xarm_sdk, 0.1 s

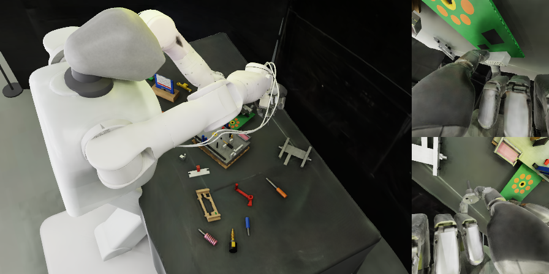R 599 -46 115, -9 -34 -94, -100 -1 10, 26, tips -48 -79 197, -46 -112 198, -27 -77 97, -8 -79 92, 11 -86 81. L 591 62 35, 25 -44 -86, 91 41 6, 12, tips -43 83 192, -45 104 192, -27 78 98, -5 79 94, 13 85 84. Camera -59 -776 1223, 29 53 -80, 89 -46 1
right.set_servo_cartesian([598.8, -46.2, 115.1, 174.2, -19.7, -87.2])
right.set_gripper_position(232)
right.move_thumb(-48.5, -78.7, 197.5)
right.move_index(-45.8, -112.5, 197.6)
right.move_middle(-27.2, -76.9, 96.7)
right.move_ring(-7.5, -79.5, 91.7)
right.move_little(11.3, -86.4, 81.4)
left.set_servo_cartesian([591.1, 61.9, 35.2, 176.3, 30.0, 112.4])
left.set_gripper_position(106)
left.move_thumb(-43.3, 83.0, 191.8)
left.move_index(-45.4, 103.6, 191.5)
left.move_middle(-26.6, 77.9, 98.5)
left.move_ring(-5.4, 79.4, 93.7)
left.move_little(12.5, 85.4, 84.2)

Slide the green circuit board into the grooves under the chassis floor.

right.set_servo_cartesian([598.7, -46.0, 115.0, 174.1, -19.6, -87.3])
right.set_gripper_position(0)
right.move_index(-46.0, -112.9, 197.7)
left.set_servo_cartesian([588.0, 61.2, 35.4, 176.3, 30.0, 112.3])
left.set_gripper_position(0)
left.move_index(-45.4, 103.8, 191.6)
